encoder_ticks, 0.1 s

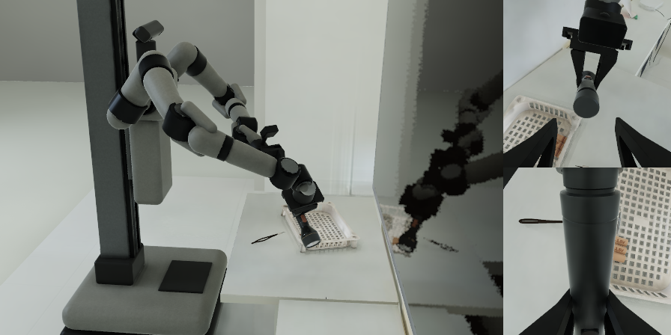R joints -53 50 -58 -66 13 -36 -73, 460 -212 134, -15 55 -82, 88 45 15, 22. L joints -38 38 -68 -125 47 19 19, 395 -118 214, 54 -76 -37, -82 -58 0, 50. Camera 496 -1750 828, -10 93 -34, 99 11 0
1444,2622,1384,1294,2195,1637,1215,22,1617,2485,1270,625,2584,2260,2264,50

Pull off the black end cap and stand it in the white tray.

1444,2622,1384,1294,2195,1637,1215,17,1620,2474,1273,638,2581,2262,2255,50
